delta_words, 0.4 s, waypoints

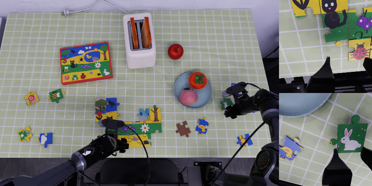R 415 806 127, -1 100 -1, 91 1 42, 49. L -111 811 -15, 0 100 1, 99 0 -11, 69. Camera 848, 0 97 25, 100 0 0

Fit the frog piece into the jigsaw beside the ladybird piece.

R left 119 up 11 near 55 cw 15 close 6 L left 162 up 3 away 11 tipnear 2 cw 19 tipleft 2 open 1
